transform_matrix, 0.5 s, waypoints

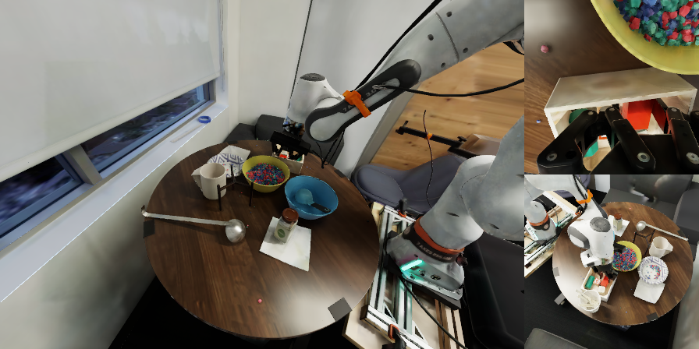R 553 -14 31, 13 -10 -99, 96 25 10, 43. Camera 312 572 468, 38 -66 -65, -81 -57 12
matrix: -0.239 0.962 0.131 0.553 0.963 0.252 -0.097 -0.014 -0.127 0.103 -0.987 0.031; gripper: 0.043

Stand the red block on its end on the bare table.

matrix: -0.238 0.963 0.126 0.553 0.963 0.250 -0.096 -0.014 -0.124 0.099 -0.987 0.031; gripper: 0.032
